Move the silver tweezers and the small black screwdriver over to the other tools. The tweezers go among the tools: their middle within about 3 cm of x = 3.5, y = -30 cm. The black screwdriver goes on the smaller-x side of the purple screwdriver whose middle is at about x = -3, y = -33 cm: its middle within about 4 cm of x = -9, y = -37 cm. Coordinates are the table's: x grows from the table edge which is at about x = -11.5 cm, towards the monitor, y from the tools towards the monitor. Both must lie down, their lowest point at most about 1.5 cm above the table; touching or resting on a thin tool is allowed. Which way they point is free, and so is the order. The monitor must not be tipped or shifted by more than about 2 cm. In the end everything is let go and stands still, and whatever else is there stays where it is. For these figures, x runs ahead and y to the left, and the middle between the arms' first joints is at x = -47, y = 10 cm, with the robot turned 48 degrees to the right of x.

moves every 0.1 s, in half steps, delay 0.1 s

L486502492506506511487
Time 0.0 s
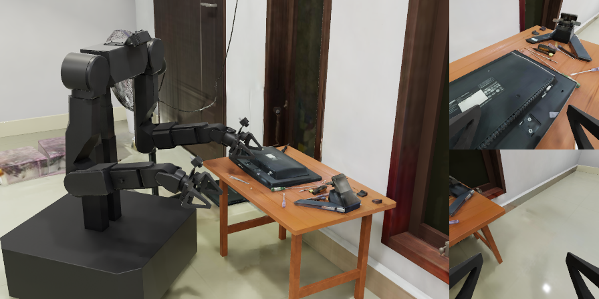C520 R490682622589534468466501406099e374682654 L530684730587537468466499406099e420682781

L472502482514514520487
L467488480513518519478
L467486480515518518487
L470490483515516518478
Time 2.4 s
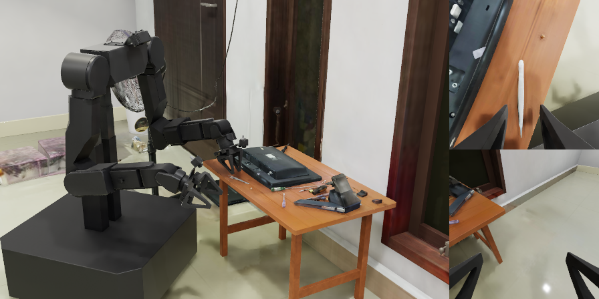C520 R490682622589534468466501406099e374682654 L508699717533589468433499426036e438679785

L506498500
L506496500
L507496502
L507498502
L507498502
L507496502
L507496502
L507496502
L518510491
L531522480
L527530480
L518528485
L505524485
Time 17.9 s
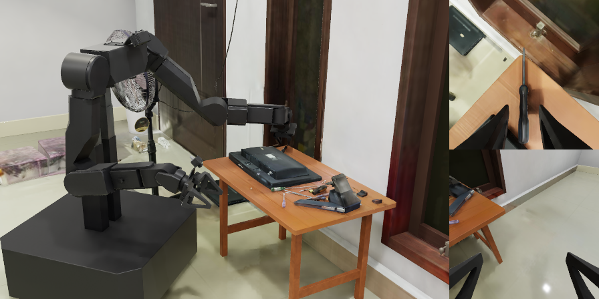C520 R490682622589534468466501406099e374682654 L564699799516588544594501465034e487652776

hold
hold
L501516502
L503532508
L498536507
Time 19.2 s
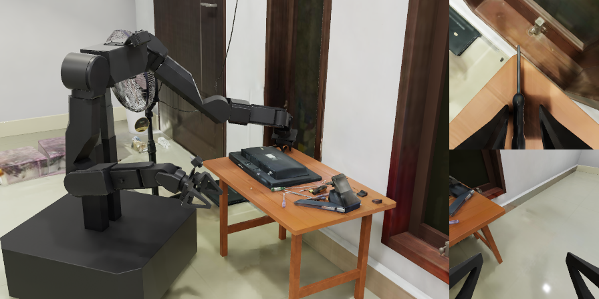C520 R490682622589534468466501406099e374682654 L566706801517588544594499465035e489650775

L489514504499500503466
L491510505499500503479
L491510505501500502488
L489510506501500502488
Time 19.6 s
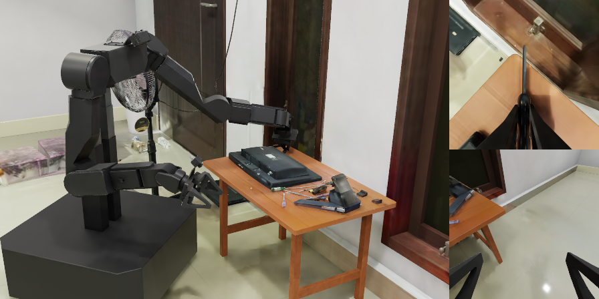C520 R490682622589534468466501406099e374682654 L566706801517588543594499465013e489650775

L491510505501500502488
L495478515
L498442524
L497412520508516499490
L497396514509530495490
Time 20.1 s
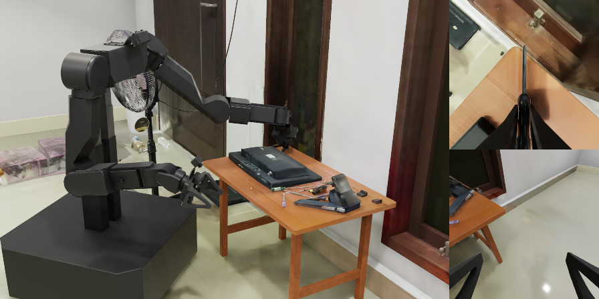C520 R490682622589534468466501406099e374682654 L565702798515591538593501463013e488650777

L495406487512538491490
L495420453510540492490
L500448460507526491490
L501474491508510493490
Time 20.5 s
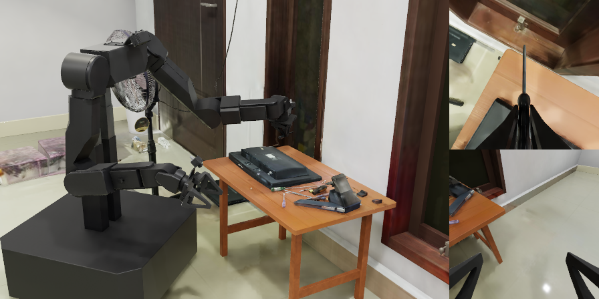C520 R490682622589534468466501406099e374682654 L564685790527590535581499441013e482654785

L497498514
L494502517
L494504517
L494504517
L493504515
L493504515
L493504515
L493504515
L494504517
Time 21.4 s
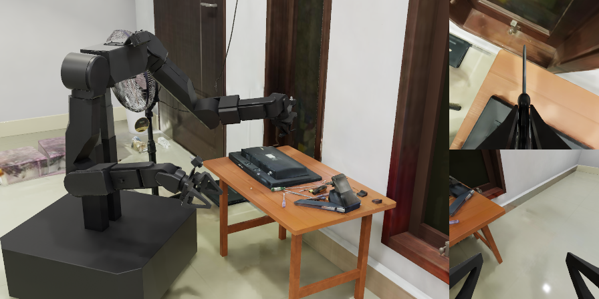C520 R490682622589534468466501406099e374682654 L564684791528589535580498441013e482654785

L495502515
L497500510
L498500505
L498500505
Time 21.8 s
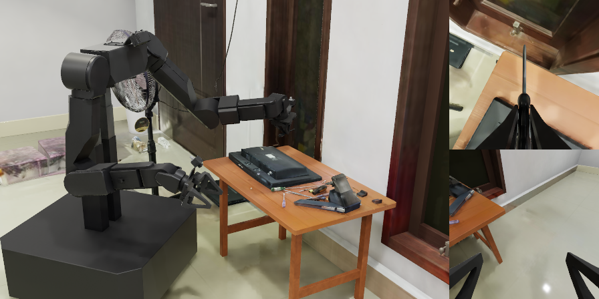C520 R490682622589534468466501406099e374682654 L564685792527589537581500441013e482654786

L498500505
L500500504
L500500504
L500500504
L500500504
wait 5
L493498470500512500490
L489496440500526500490
L491494435499526496490
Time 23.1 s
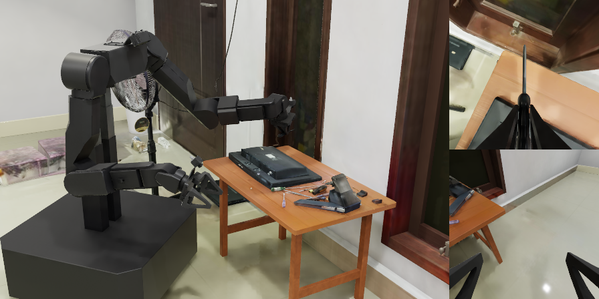C520 R490682622589534468466501406099e374682654 L562685789528589536576502435013e480655787

L493490428496528495490
L493488417495532498490
L492492420497528497490
L490496414495528498490
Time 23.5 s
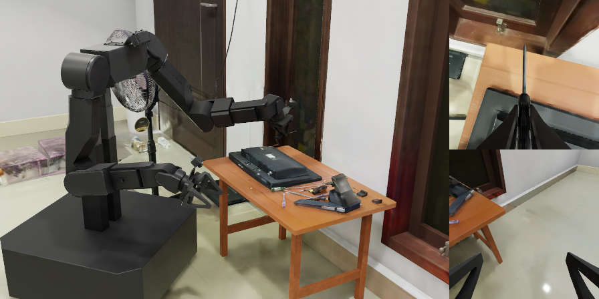C520 R490682622589534468466501406099e374682654 L561683779536588532563502423013e477658787

L488496409496532500490
L487496419496528500490
L487496418493528498490
L485496414493532498490
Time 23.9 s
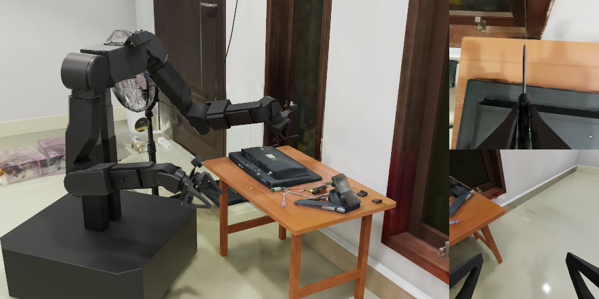C520 R490682622589534468466501406099e374682654 L559683767540588524548502412013e476660786

L487494419495528498490
L486494416496528500490e503502490
L487494411496532500490e505498492
L490488427497528497490
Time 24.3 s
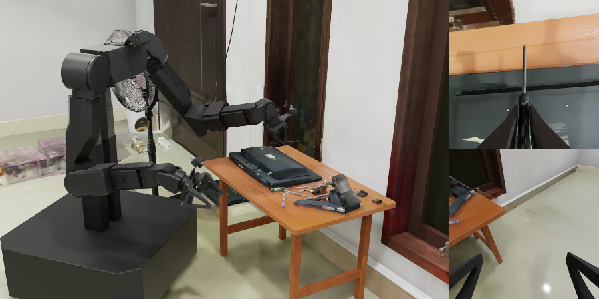C520 R490682622589534468466501406099e374682654 L556684752543589515528502404013e475661785

L489486429495526498490
L486490422496530500490
L485494425496528500490
L485492418495528498490
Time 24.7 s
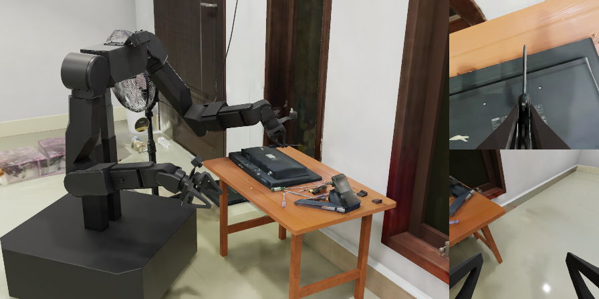C520 R490682622589534468466501406099e374682654 L555683742545589507511502401013e476661784

L485492412495532498490e514494486
L483494419494528500490e516490490
L488488426499528498490
L496476420496530495490
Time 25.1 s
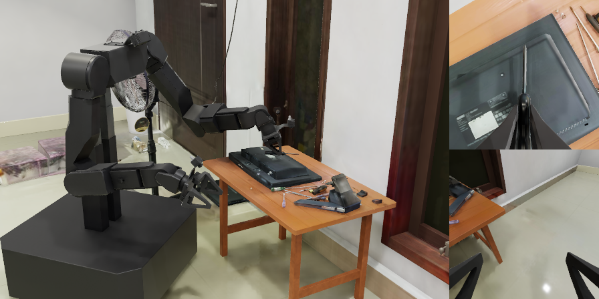C520 R490682622589534468466501406099e374682654 L551686730544590498492502400013e476661782

L496476425494526496490
L490482421493526498490
L486486409493532498490e524484478
L491482418495526498490e528480479
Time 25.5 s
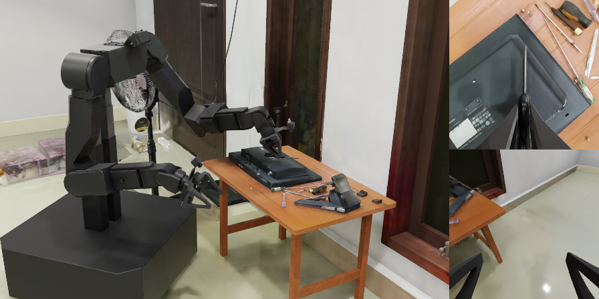C520 R490682622589534468466501406099e374682654 L548686717543589487473499404013e479659780

L495482427499528496490
L496488425497530499490
L491492429497524499490
L490492421496526500490
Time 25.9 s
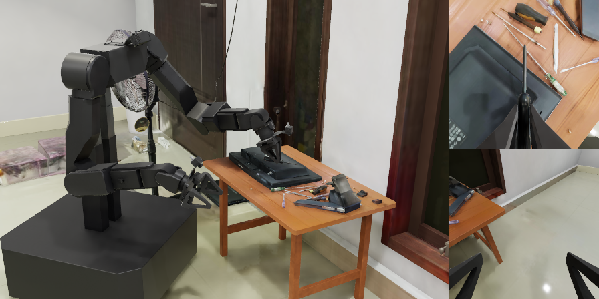C520 R490682622589534468466501406099e374682654 L547685706541589481455502411013e482656777

L487494413496530501490e526480467
L493492428497524499490e529476470
L494490426497526497490
L487496419496530501490
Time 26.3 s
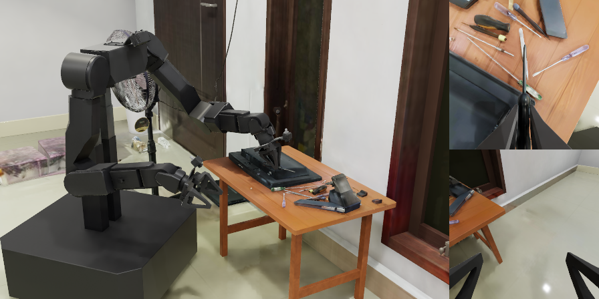C520 R490682622589534468466501406099e374682654 L544686693537589472439501421013e486654772

L488498426498524501490
L491496424497526499490
L492500420497530499490
L493502430498524501490
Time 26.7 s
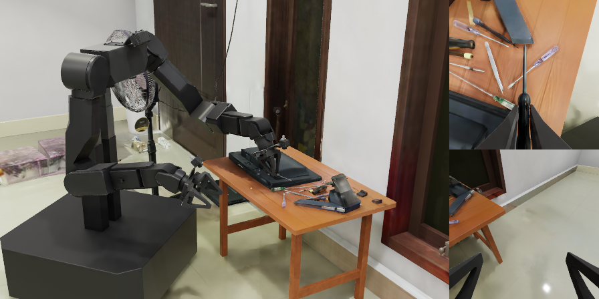C520 R490682622589534468466501406099e374682654 L542689681531589466424501435013e488652766

L490506427497524503490
L491512424498528501490
L495510434498524501490
L495516440498514501490
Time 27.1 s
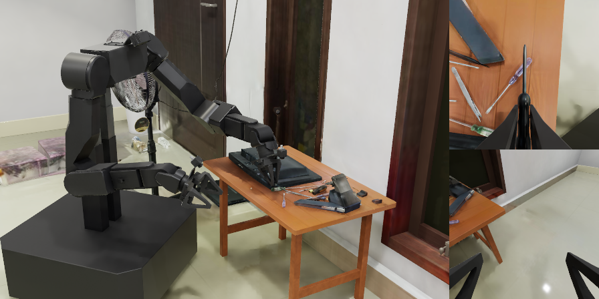C520 R490682622589534468466501406099e374682654 L539693669523589460413500450013e491649758

L498522449
L494524449
L493516451500504500490
L499502462
